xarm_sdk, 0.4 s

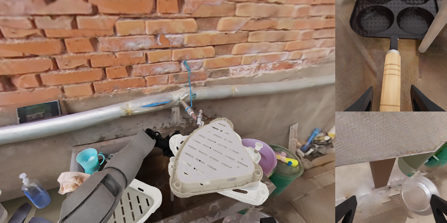R 387 -299 21, 80 -5 -59, 4 -99 14, 89. L 766 -19 41, 11 -76 -64, -99 -13 -1, 46. Base. Camera 152 58 757, 81 -2 -59, -2 -100 1
right.set_servo_cartesian([387.0, -299.0, 21.0, 166.8, -52.4, 12.5])
right.set_gripper_position(842)
left.set_servo_cartesian([766.4, -18.9, 40.8, -179.5, -50.3, -82.7])
left.set_gripper_position(439)
base.move(0.0, 0.0, 0.0)

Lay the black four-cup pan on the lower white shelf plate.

right.set_servo_cartesian([387.2, -299.2, 21.0, 166.8, -52.4, 12.5])
left.set_servo_cartesian([769.0, -43.6, 28.2, -179.4, -50.1, -86.4])
left.set_gripper_position(433)
